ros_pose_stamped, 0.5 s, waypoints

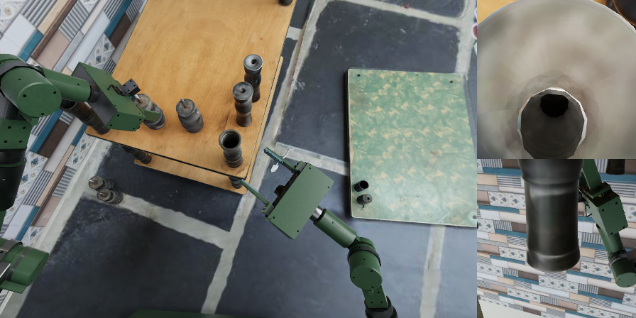R 653 -119 453, 58 81 11, -81 58 1, 85. L 801 160 445, 28 -34 -90, -73 -69 3, 54. Base. Camera 507 -105 1009, 29 5 -96, 5 -100 -4
right_pose: {position: {x: 0.6531, y: -0.1190, z: 0.4533}, orientation: {x: -0.304, y: 0.595, z: 0.342, w: 0.660}}
right_gripper: {position: 0.0851}
left_pose: {position: {x: 0.8006, y: 0.1605, z: 0.4448}, orientation: {x: 0.896, y: -0.382, z: 0.202, w: 0.102}}
left_gripper: {position: 0.0542}
base: {forward: 0.0000, left: 0.0000, turn_left: 0.000}

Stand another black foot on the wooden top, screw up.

right_pose: {position: {x: 0.6530, y: -0.1192, z: 0.4531}, orientation: {x: -0.304, y: 0.593, z: 0.341, w: 0.663}}
right_gripper: {position: 0.0857}
left_pose: {position: {x: 0.8181, y: 0.1548, z: 0.4434}, orientation: {x: 0.896, y: -0.384, z: 0.206, w: 0.089}}
left_gripper: {position: 0.0143}
base: {forward: 0.0000, left: 0.0000, turn_left: -0.001}
